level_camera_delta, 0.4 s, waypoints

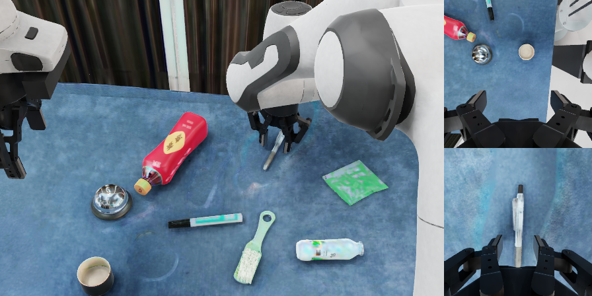R 117 786 749, 0 100 -1, 91 0 -41, 42. L -266 501 465, 0 100 -1, -5 -1 -100, 85. Camera 815, 0 73 68, 100 0 0

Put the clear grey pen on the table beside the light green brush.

R499509496501501500474
